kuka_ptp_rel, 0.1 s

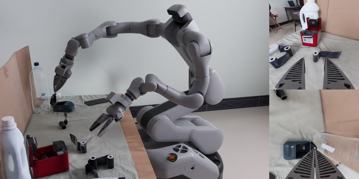R joints 38 -46 -95 -89 13 -70 49, 673 -334 146, 36 -22 -91, 81 -41 42, 0. L joints 58 2 11 -131 -28 60 46, 581 215 95, 82 22 -54, 25 -97 -1, 68. Base. Camera 980 1594 840, -38 -86 -34, -91 41 0

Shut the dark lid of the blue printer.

R: PTP_REL {A1 -0.37, A2 -1.30, A3 -0.15, A4 1.79, A5 -0.27, A6 2.95, A7 0.06}
L: PTP_REL {A1 0.00, A2 -1.13, A3 -0.50, A4 -0.09, A5 1.50, A6 0.66, A7 -1.08}
L: GRIP(64.3)
